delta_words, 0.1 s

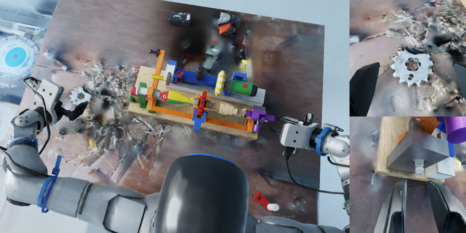R 256 783 236, -62 61 49, 18 -49 85, 23. L -273 808 321, 42 58 70, 86 -1 -51, 78. Camera 859, 0 95 31, 100 0 0

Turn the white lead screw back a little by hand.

R right 1 up 3 away 2 tipaway 0 close 1 L left 8 down 6 near 11 tipnear 3 ccw 4 tipleft 1 open 1
